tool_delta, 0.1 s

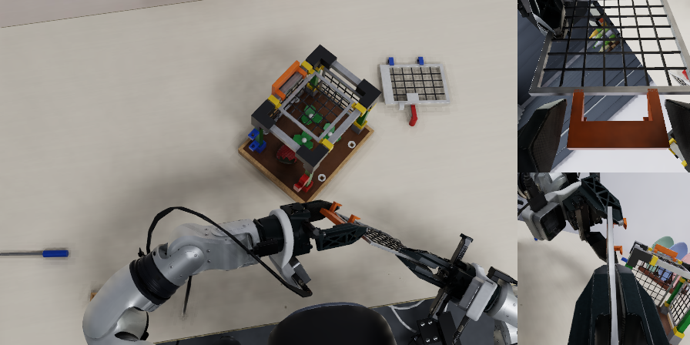R 200 772 115, -90 -20 40, 44 -38 81, 4. L 120 766 165, 93 28 24, -37 75 55, 73. Camera 938, 0 96 29, 100 0 0

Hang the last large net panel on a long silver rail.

R500500500500500500496 L500501479499499498501
